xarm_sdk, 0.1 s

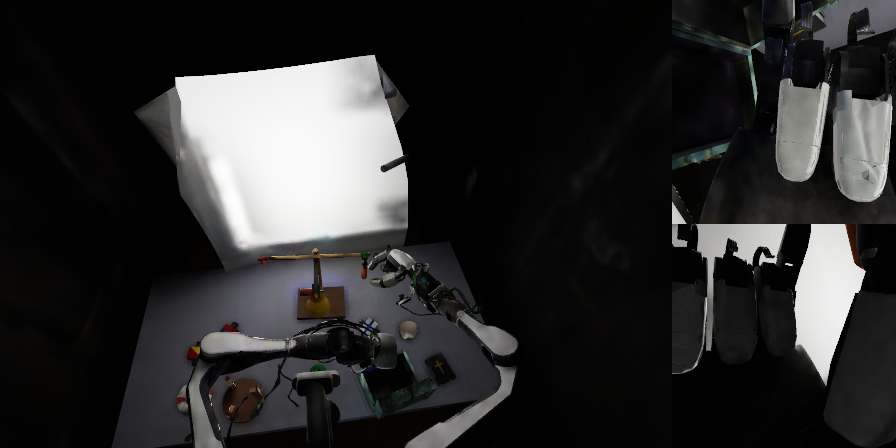R 556 -185 180, 7 100 -6, -100 7 2, 38, tips 43 99 67, 46 36 74, 27 72 3, 40 72 -13, 54 69 -27. L 302 -136 99, -16 21 -97, 25 -94 -24, 53, tips 29 -101 69, 26 -23 72, 28 -67 7, 43 -64 -4, 59 -60 -15. Camera -71 -33 1175, 65 -4 -76, -9 -100 -3
right.set_servo_cartesian([556.1, -184.7, 179.6, 162.2, 86.7, -111.8])
right.set_gripper_position(340)
right.move_thumb(42.9, 98.5, 66.6)
right.move_index(45.7, 35.5, 73.7)
right.move_middle(27.1, 71.9, 3.0)
right.move_ring(40.3, 72.1, -12.5)
right.move_little(53.5, 69.0, -27.1)
left.set_servo_cartesian([302.2, -136.1, 98.6, -165.9, 5.4, 16.5])
left.set_gripper_position(483)
left.move_thumb(29.3, -101.4, 68.9)
left.move_index(25.8, -23.1, 72.3)
left.move_middle(27.6, -67.2, 6.7)
left.move_ring(42.8, -63.9, -4.4)
left.move_little(59.3, -59.8, -14.6)

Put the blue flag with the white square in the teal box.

right.set_servo_cartesian([555.9, -184.4, 179.4, 161.6, 86.6, -112.4])
right.set_gripper_position(394)
right.move_thumb(43.0, 97.8, 66.5)
right.move_index(45.7, 36.3, 73.5)
left.set_servo_cartesian([281.9, -168.6, 89.5, -162.3, 10.5, 18.0])
left.set_gripper_position(309)
left.move_thumb(29.3, -101.6, 68.9)
